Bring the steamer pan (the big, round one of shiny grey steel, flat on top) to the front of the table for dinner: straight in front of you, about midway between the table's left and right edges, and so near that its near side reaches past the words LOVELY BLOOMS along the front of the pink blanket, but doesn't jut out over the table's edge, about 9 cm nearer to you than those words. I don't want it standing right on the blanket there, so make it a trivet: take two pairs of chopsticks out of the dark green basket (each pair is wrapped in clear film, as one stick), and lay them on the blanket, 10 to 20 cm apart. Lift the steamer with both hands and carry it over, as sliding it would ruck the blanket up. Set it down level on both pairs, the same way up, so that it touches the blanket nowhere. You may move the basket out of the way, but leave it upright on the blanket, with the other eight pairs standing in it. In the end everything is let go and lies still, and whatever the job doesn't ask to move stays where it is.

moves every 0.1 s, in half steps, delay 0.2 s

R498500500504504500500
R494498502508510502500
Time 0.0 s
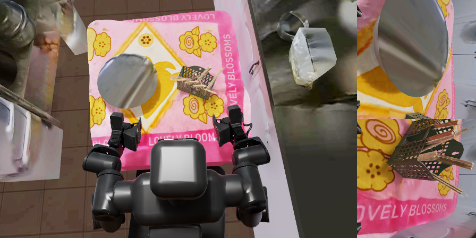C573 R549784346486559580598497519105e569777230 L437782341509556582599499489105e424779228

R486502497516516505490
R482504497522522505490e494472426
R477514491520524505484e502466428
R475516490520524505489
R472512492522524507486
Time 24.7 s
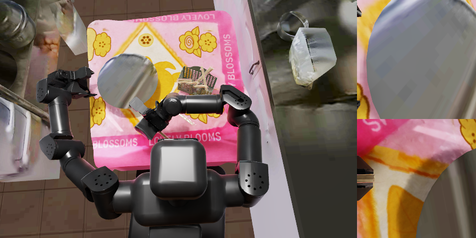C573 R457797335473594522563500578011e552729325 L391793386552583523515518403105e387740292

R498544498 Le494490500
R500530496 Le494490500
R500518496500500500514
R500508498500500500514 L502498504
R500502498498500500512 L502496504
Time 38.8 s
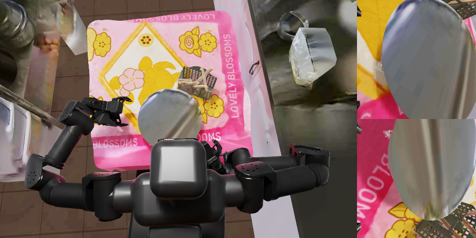C573 R521789305471569566583483554105e621732271 L440787344567574505484521404106e372741261

hold
hold
hold
hold
hold
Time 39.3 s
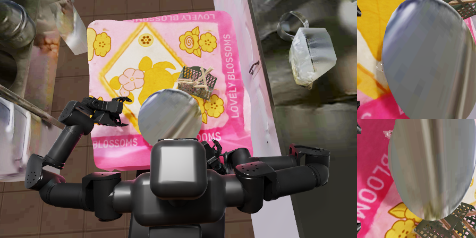C573 R521789305470569566583483554105e621732271 L440787344567574505484520403106e372741261

hold
hold
hold
hold
hold
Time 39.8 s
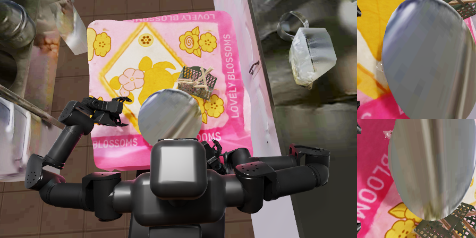C573 R521789305470569566583483554105e621732271 L440787344567574505484520403106e372741261

done
